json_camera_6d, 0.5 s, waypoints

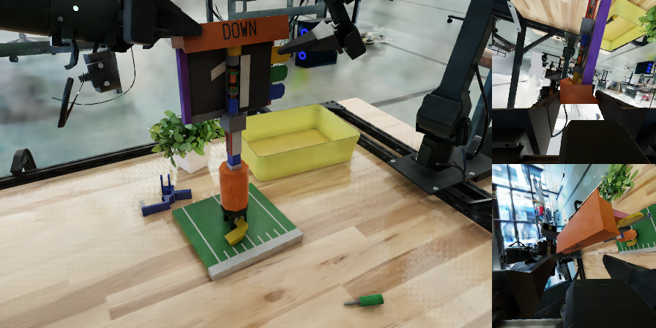R 28 -172 437, -85 44 28, 52 67 52, 76. L -75 -162 438, 85 -3 53, -52 -26 81, 51. Camera 452, 0 -83 -55
{"right": {"position": [0.028, -0.172, 0.437], "rotation": [-0.041, -0.594, 0.803, 0.524, 0.672, 0.523], "gripper": 0.076}, "left": {"position": [-0.075, -0.162, 0.438], "rotation": [-0.113, 0.966, 0.231, -0.521, -0.256, 0.814], "gripper": 0.051}}

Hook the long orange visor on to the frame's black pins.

{"right": {"position": [0.028, -0.172, 0.437], "rotation": [-0.041, -0.594, 0.803, 0.525, 0.671, 0.523], "gripper": 0.076}, "left": {"position": [-0.083, -0.162, 0.433], "rotation": [-0.113, 0.966, 0.231, -0.521, -0.256, 0.814], "gripper": 0.067}}
